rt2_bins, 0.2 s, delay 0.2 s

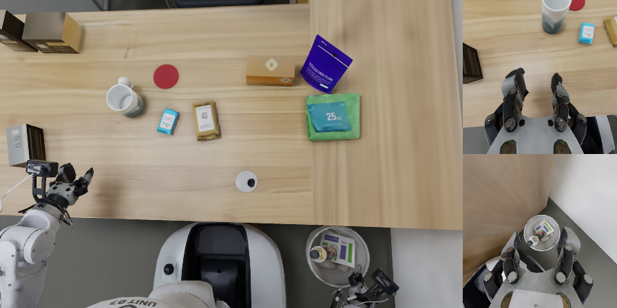R 45 -557 -115, 48 -48 -74, -71 -71 0, 79. L 371 332 141, 76 -7 -64, -9 -100 0, 49. Camera 305 -200 936, 14 10 -98, 1 -99 -10

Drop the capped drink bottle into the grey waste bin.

0 128 128 126 128 128 128 85 128 128 128 128 128 128 148
